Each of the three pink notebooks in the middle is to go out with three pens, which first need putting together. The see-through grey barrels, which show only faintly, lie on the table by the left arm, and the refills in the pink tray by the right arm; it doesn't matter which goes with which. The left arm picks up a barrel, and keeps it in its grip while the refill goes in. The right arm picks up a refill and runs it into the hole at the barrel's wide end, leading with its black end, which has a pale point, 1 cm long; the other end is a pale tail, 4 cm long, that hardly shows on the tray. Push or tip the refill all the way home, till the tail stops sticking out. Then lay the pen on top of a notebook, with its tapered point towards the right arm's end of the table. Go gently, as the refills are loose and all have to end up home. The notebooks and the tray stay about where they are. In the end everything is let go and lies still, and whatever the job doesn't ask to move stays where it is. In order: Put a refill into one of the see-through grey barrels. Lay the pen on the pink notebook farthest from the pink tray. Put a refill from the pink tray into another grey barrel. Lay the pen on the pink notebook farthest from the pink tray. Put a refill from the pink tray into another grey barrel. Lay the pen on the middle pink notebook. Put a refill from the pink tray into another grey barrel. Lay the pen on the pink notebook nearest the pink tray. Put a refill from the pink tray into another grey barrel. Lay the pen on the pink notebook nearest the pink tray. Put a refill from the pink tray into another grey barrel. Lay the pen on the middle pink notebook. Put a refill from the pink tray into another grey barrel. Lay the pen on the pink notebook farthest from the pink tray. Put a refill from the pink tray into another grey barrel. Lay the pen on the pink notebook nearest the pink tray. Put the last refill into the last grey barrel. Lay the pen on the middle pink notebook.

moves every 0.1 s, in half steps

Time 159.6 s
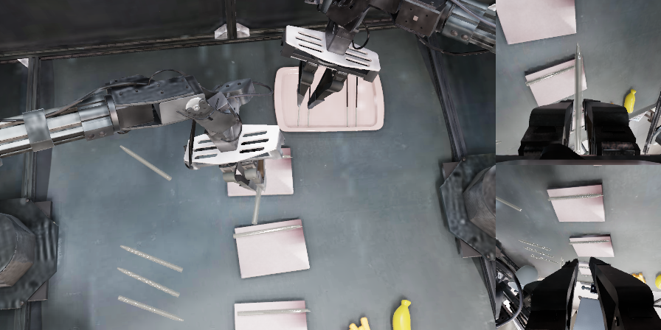C571 R520684339471591470595525483010 L503692306538589473409540503007

R500536550513498491500 L501520508515516506494
R502542557515498490500 L501522512517520508494
R505552567517498488500 L503528512519522508494
R502536553515498492500 L503520510515516506494
R501538548515498490500 L501520508513516508494
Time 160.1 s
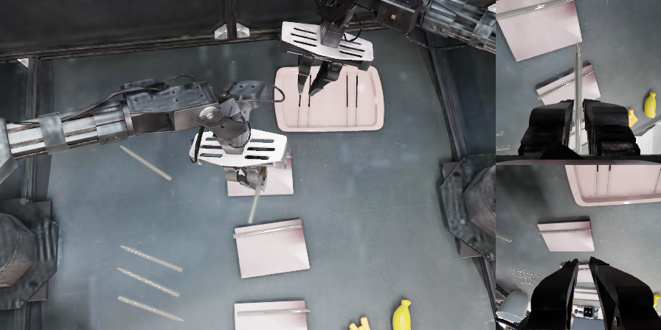C571 R522694349479595478597518485010 L503697307530593479408534518007

R502546553517498488500 L503522510515520508494
R502558559520496484500 L503526512519524510494
R499540544515498490500 L501518510515518508494
R500544538515498490500 L501518510513518508494
R500554538520498486500 L501520510515522510494
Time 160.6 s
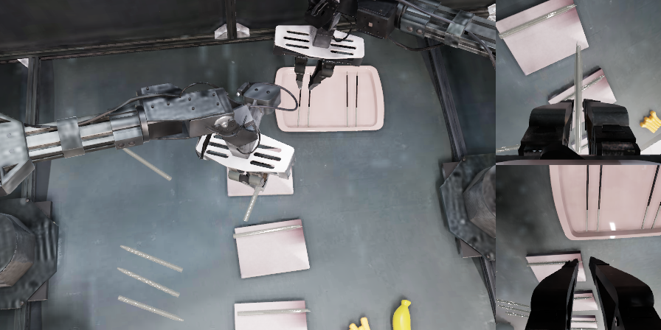C571 R524706358490599488599508488010 L503701309522596484410526534007

R501568542522498482500 L502524514517524512494
R499548526515496488500 L503518510513516508494
R497552512511496489500 L503520510513520509494
R497564508511498489500 L502526514517526512494
R498556504509498491500 L501524512515524512494
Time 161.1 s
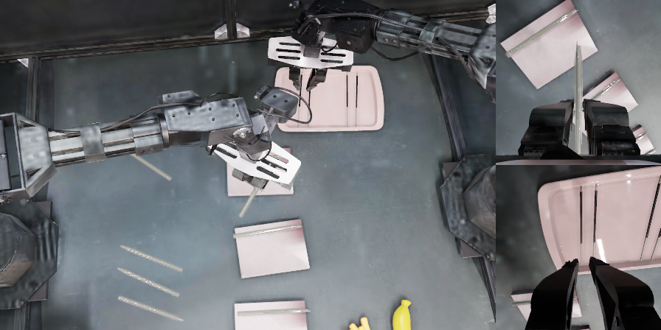C571 R524720363500600497599500489010 L503706311511599491415514550007

R498548500506498497500 L501526512517526514494
R498544500 L502530516518532516494
R498532498 L502534518517538514494
R498520498 L502534518513542511494
R498508498 L502536518507544507494
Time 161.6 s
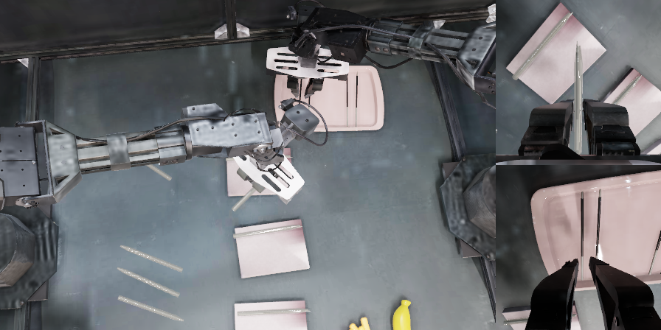C571 R524727364501600499599499489010 L503713313500600499431501572007

R498504498 L504536519504544502494
R498502498 L504534521502544498494
R498502498 L502536522502542498494
R498502498 L496536522502542500494
L494534521502542502494
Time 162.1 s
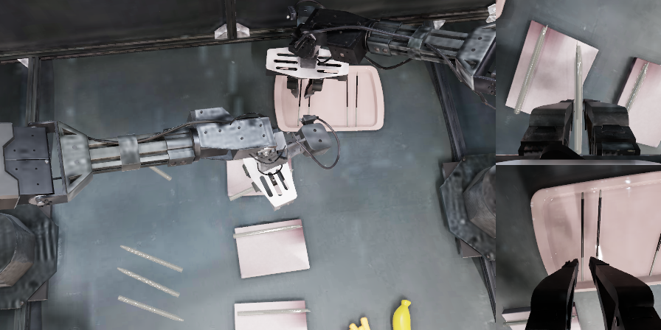C571 R524727364501600499599499489009 L504720315501600500461501592007

L492530517502542502494
L492526515502542502494
L491528511502540502494
L491530513502536502494
L493530511502522502494
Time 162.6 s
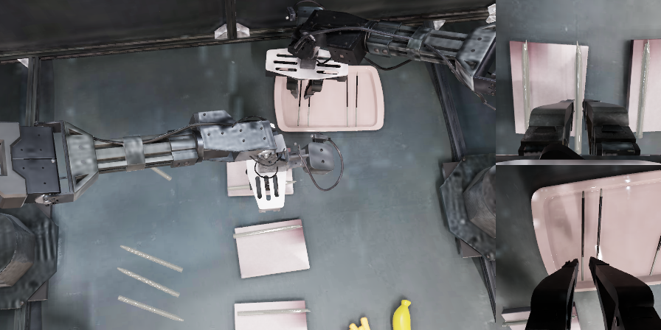C571 R524727363501600499599499490009 L504725316501600500491500600007

L491530509502512502494
L493524509
L491522509
L491522509
L491524509
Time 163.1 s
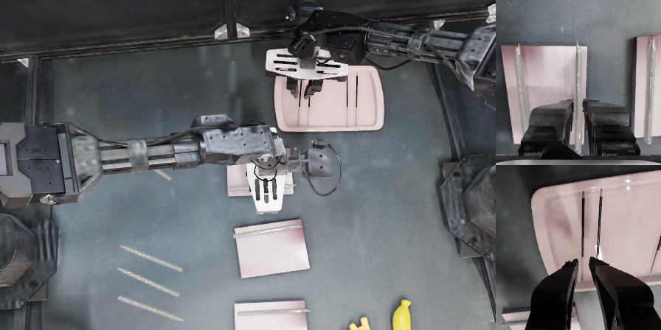C571 R524727363501600499599499490009 L504728316501600500495500600007

L491518509
L491514509
L491508509
L491508509
L493506509
L491506509
L493506509
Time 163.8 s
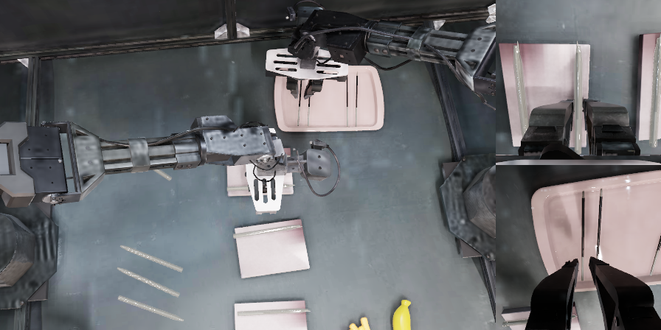C571 R524727363501600499599499490009 L504730317500600501495500600007

L495504506502502502514
L498502502500500500514
L500500500500500500510
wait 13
R500504500 L502492500
R500508500 L502484500
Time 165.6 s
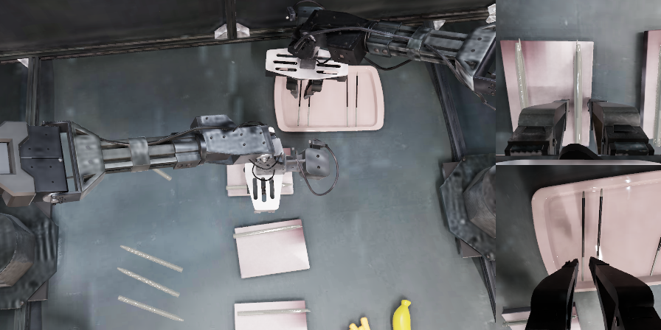C571 R524727363501600499599499490009 L503730317499600501495499600019

R500520500 L500466500
R500530498 L500448500500498498500
R500532498 L496446502500484498500
R500532498 L493448505502472496500
R502524498 L483462508502462496509
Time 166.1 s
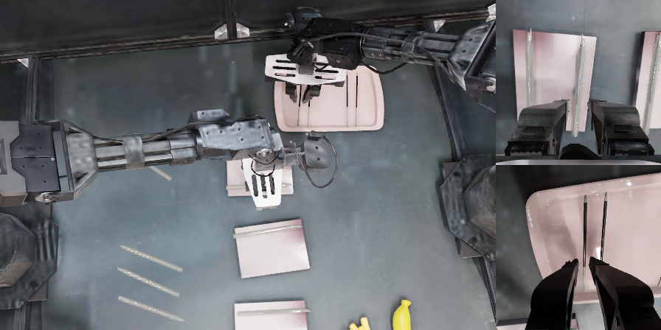C571 R524733363501600500599499490009 L501724318498600501485499599021

R502516498 L473474509500456496509
R500508498 L463486510500454498505
R500506498 L457490509500454498500
L455490507500454498500
L455490507500454498500
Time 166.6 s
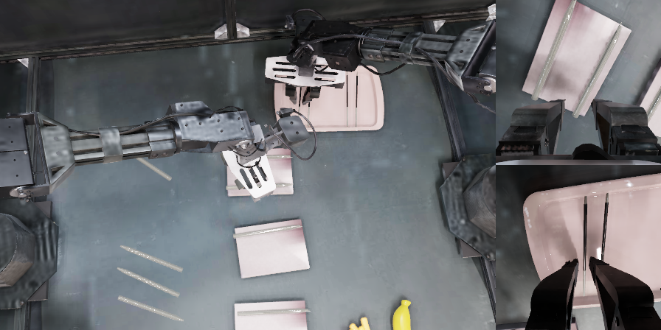C571 R524734363501600500599499490009 L494723320499600500451499587028

L455492509500454498500
L455494507500454500500
R500502498500502498490 L455494507500454500500
R500502498500502498490 L453496507500454500500
L453496507502454500500
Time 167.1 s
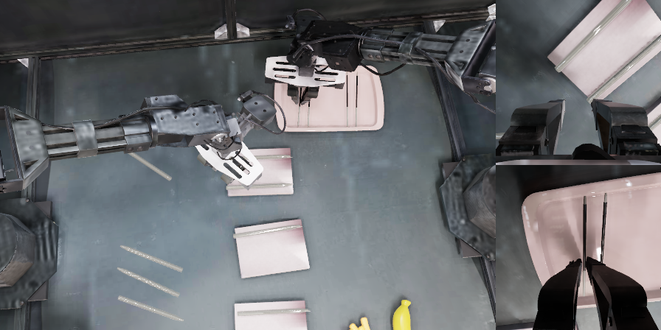C571 R524734363501600500599499489002 L485722322500600500423500564028

L453496507502452500500
L453496507500454500500
L451496509500454500500
L451498509500454500500
L451500507500454500500
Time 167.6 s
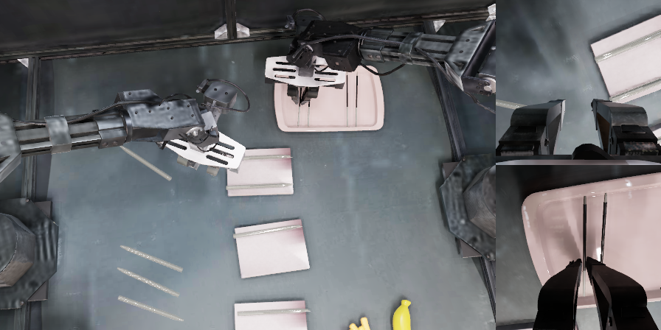C571 R524734363501600500599499489002 L477722324500600500405500532028

L451502507500454502500
L451502507500454502500
L449502506500454502500
L449502506500454502500
L449502506500454502500
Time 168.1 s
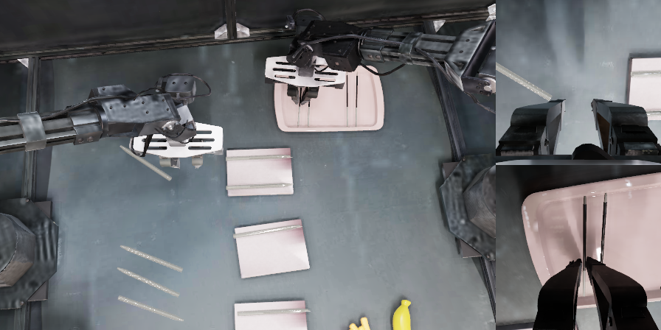C571 R524734363501600500599499489002 L468721326501600500400501496028

L449504506500454502500
L449504506500454502500
L449506506500454502500
L447506504500454504500
L447506504500454504500
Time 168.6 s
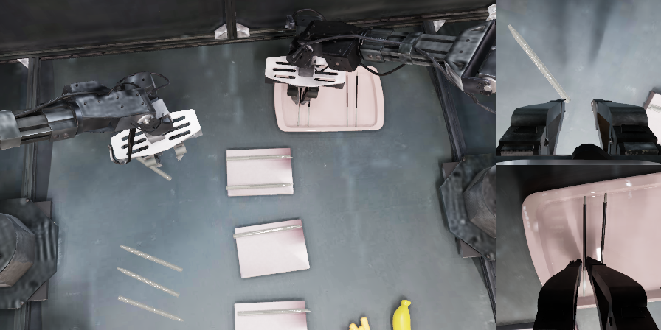C571 R524734363501600500599499489002 L459721328502600500408502461028

L447508504498454504500
L447510506498454502500
L451514505500458504500
L456516499500464504500
L462518498498472504500
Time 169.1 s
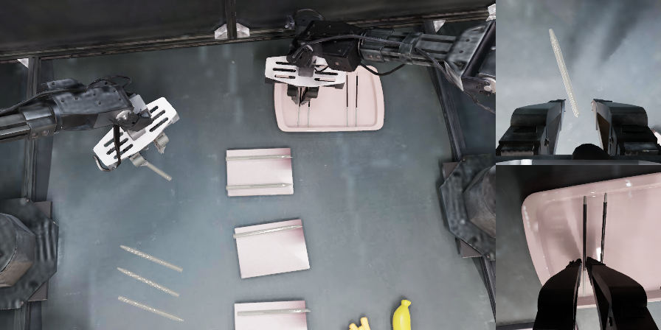C571 R524734363501600500599499489002 L451721330502600501425502434028

L470516497498482504500
L474516497498482504500
L474516495498478504500
L472516495498474504500
L474516495498478504500
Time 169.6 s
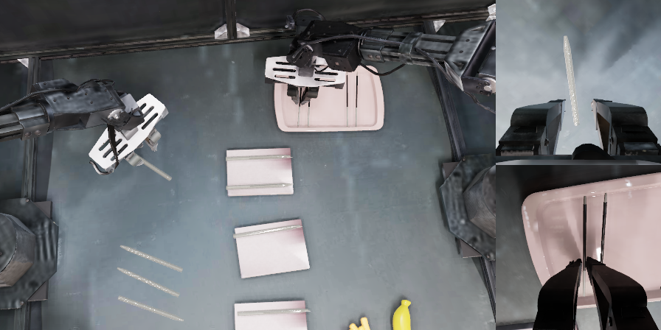C571 R524734363501600500599499489002 L448723331503600501437502423028

L475516493497480506500
L477514493497482506500
L481512494498488504500
L483512494498494504500
L485512492498496504500
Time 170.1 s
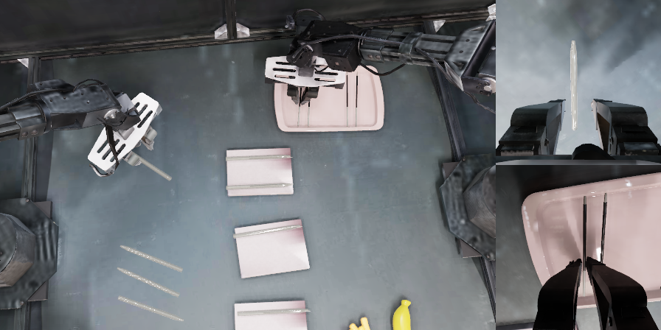C571 R524734363501600500599499489002 L447723332503600501444502417028

L487510492498498504500
L485510490497498506500
L491508493
L492506495
L496504498
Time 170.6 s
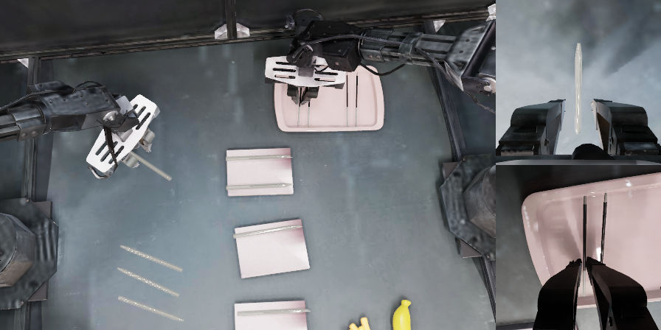C571 R524734363501600500599499489002 L445724331501600500445501417028

L498504498
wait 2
R498498500 L500508500
R498494500500500502498 L500512500
R494482501502500504498 L500524500
R491470505503500508498 L502534500
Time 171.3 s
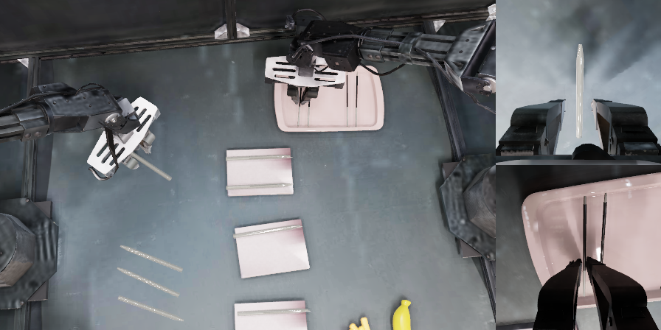C571 R524734363501600500599499489002 L445727331500600500445500417028

R487456505503500512498 L502540500
R483442504504500517498 L500542500
R485432486495500524498 L500532500
R487428470487500529498 L500522500
R489426456481502530498 L500512500
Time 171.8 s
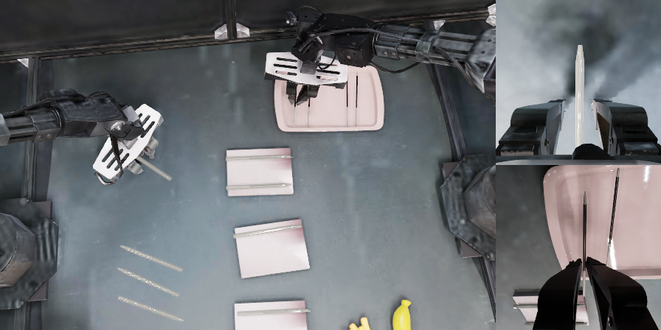C571 R520725358488599494599511489002 L445734331501600500445500417028

R494428449477504528498 L500506500
R495436453479502524498 L498506500
R496438449481502522498 L500506500
R494436445481502524498 L500504500
R494436447481502522498 L500506500
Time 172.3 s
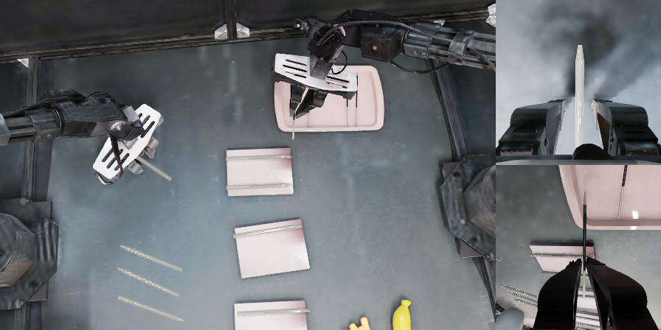C571 R518713346473594479596524485002 L445734331501600500445500417028

R492438443486502519498 L500506500
R494438443491500513498 L500506500
R492442443495500509498 L500506500
R496456461497500508498 L500506500
R497464470 L500506500500500500472
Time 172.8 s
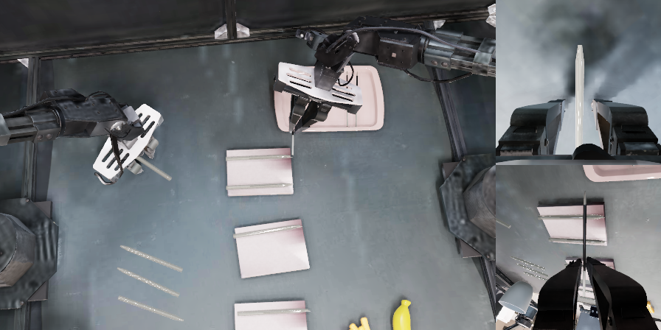C571 R517704334467590473594530483002 L445734331501600500445500417022

R499466476 L500506500500500500472
R499468474 L498502498500500500485
R498470478 L498502498500500500494
R500474484 L498502500500500500494
R499476488 L500500500500500500494
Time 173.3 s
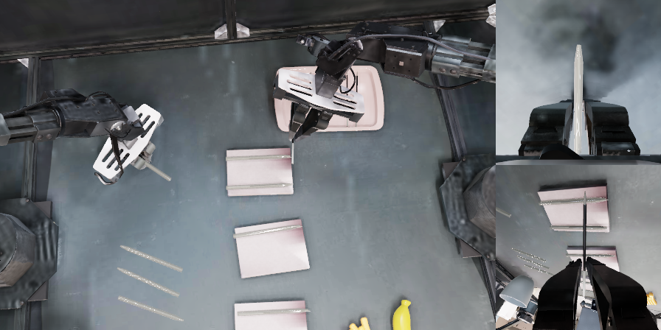C571 R516700329466590472594530483002 L445734331501600500445501417007

R501480494
R501480494
R499478494
R499478490
R499480494
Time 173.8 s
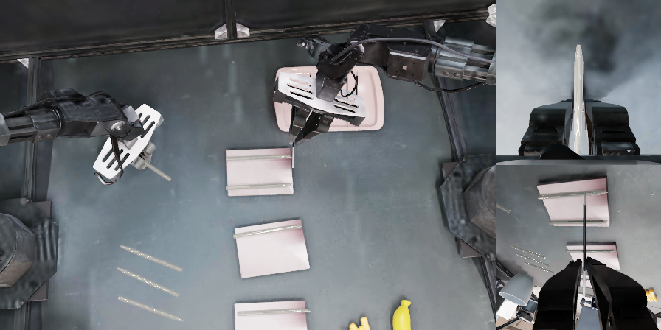C571 R517698327467590472594529482002 L445734331501600500445501417007

R498482498
R498484502
R500484504
R500484504
R498488504
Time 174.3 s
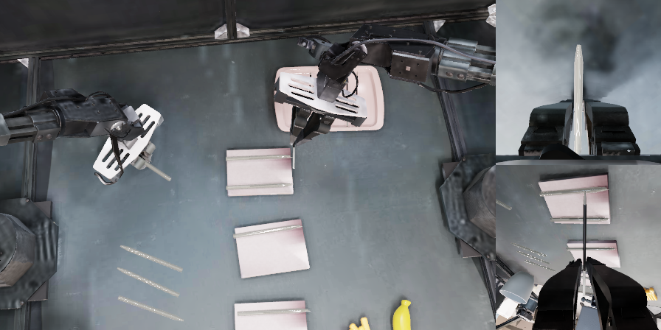C571 R517697326466590473594530483002 L445734331501600500445501417007

R498492504
R498494504
R498496502
R498498502
R498498502
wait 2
R498494496496500504498 L502496502
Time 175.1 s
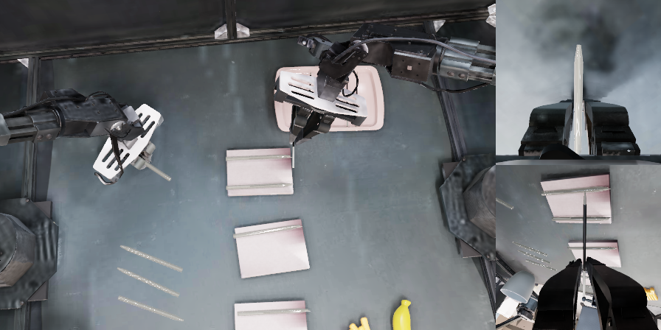C571 R516696326465590472593531483002 L445734331501600500445501417007

R497488488491500509498 L504492502502500496494
R495476469480500518498 L508480505505500492494
R499470452471500523498 L513468509507500491494
R499464439469500523498 L519460510506502487494
R497458433471500523498 L523456509506502485494
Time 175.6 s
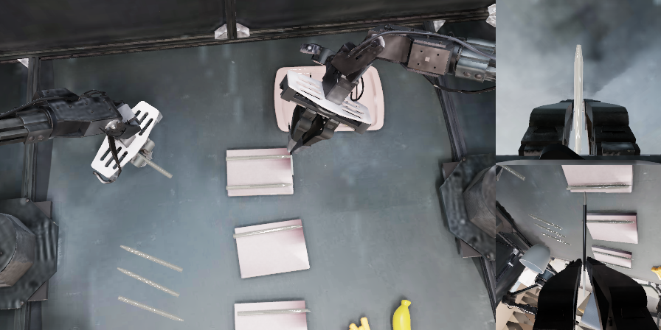C571 R514688319451577459587542476002 L447730332505600503445505417007

R499466439476500517498 L523460509506502487494
R499466434476498517498 L532458502498508484494
R498464427474496519498 L545454493492514477494
R499468434476496517498 L547452493492512477494
R496460425474498519498 L566440481489514473494
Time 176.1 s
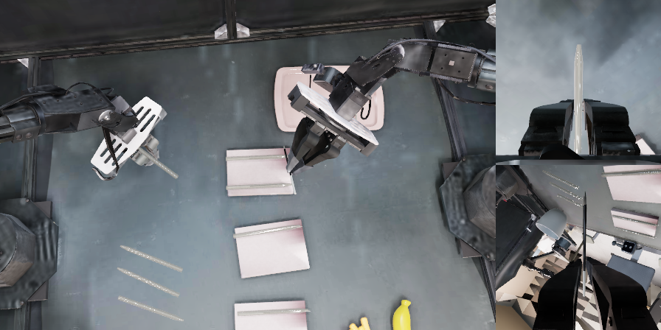C571 R513677306440560447580551467002 L452723329517599497439508421007

R495452415469498523498 L586426467485518468494
R497456415476496517498 L593424464486520466494
R498464427483496510498 L587430463487518470494
R499468436489498507498 L580432467489516473494
R499484454492498501498 L559448476494512479494
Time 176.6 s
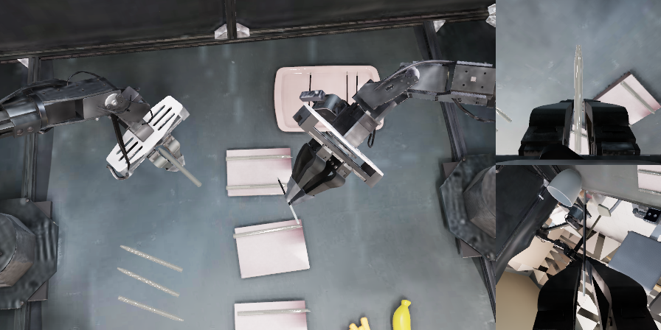C571 R512665292434544440573556461002 L467711321533593483432511428007

R499484454 L559450476494512479494
R498480449 L565446473494512477494
R496468441 L574440466493514475494
R497476455 L557454474494512479494
R497478457 L559452474494512479494
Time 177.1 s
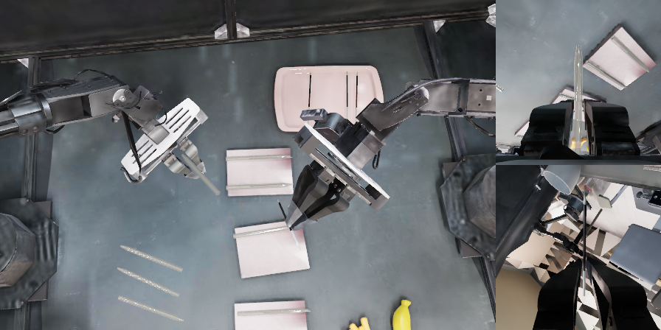C571 R511659282434544439574554460002 L478703315543587475428516432007

R495476457 L566446471492512477494
R494470447 L574438464493514473494
R496480459 L557452474494512479494
R495486469 L559450474494512477494
R494492477 L564444471495512475494
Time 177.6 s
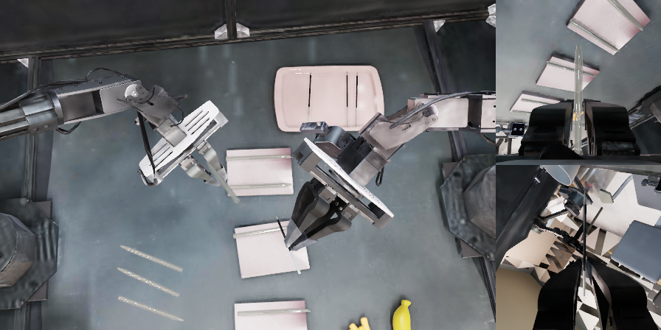C571 R510654275434544439574554460002 L488695309552579467426522437007

R495492475 L568440465493512473494
R496496479 L555450472494510477494
R495504489 L549456477496510477494
R494512497 L544456483497508475494
R494516499 L540458482496508477494
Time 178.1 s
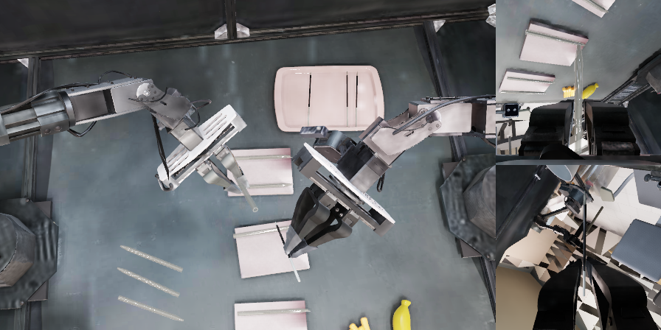C571 R510652273434543439573555460002 L497689304559569459425529441007

R494518501 L536462484496508479494
R494520503 L534464488498506482494
R494520503 L525470491500504486494
R493526507 L523470491500504486494
R493530509 L523470492500504486494
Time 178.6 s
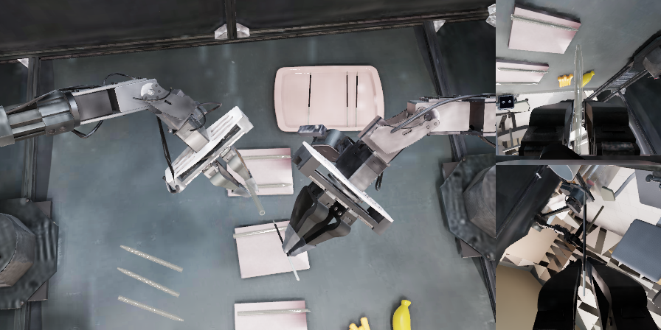C571 R509652273434543439573556460002 L501686302563564456426534442007

R493532509 L525470493500504484494
R495532508 L521472494499504488494
R497532506 L517476496501504490494
R498530504 L515476496501502492494
R498528504 L514478498501502492494
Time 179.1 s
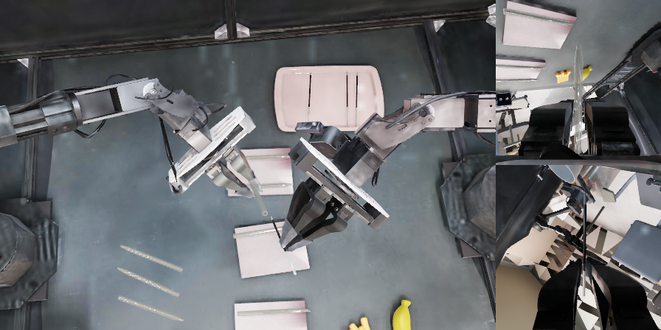C571 R509653275433542439573556460002 L502685302564562455426535443007

R498526502 L512478497501502492494
R500526500 L512476497503502492494
R498526500 L510482497503502494494
R500526500 L506488497
R500518500 L502492498
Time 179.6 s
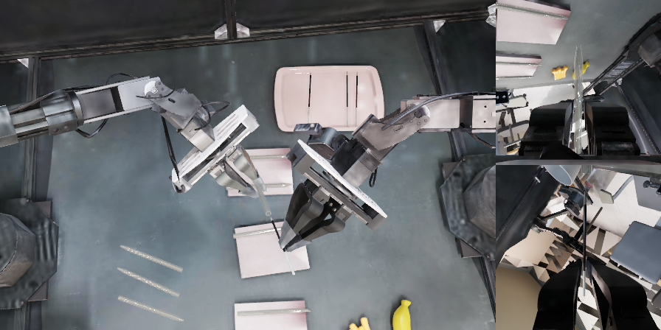C571 R509655275434544438574555461002 L504683301566560455426538444007

R500510500 L500496500
R500506500
hold
hold
hold
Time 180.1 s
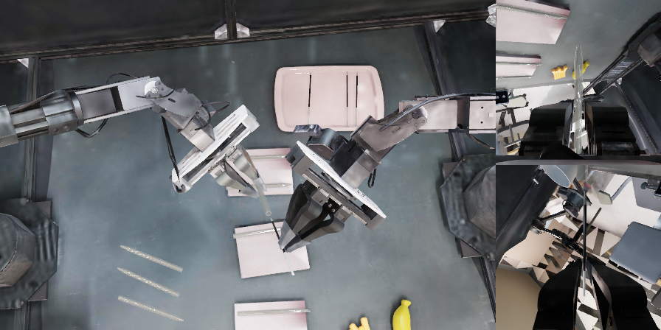C571 R509657275435544438574554461002 L504683301566560455426538444007

hold
R498500502
R498502504
R497506508
R497508510
R497506508
R500504504
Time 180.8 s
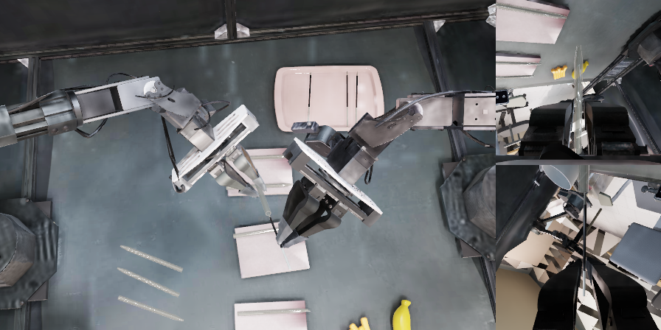C571 R508658277435544439574555461002 L504683301566560455427538444007

R500504502
hold
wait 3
R502498496
R502496496
R503490492
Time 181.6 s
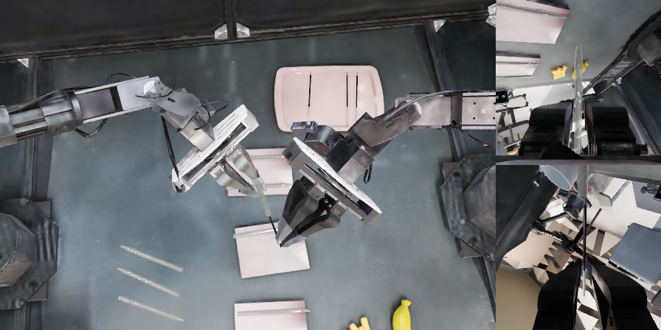C571 R508658277435544439574554461002 L504683301566560455427538444007

R503484488
R504480484
R504476484
R503480494
R500484500
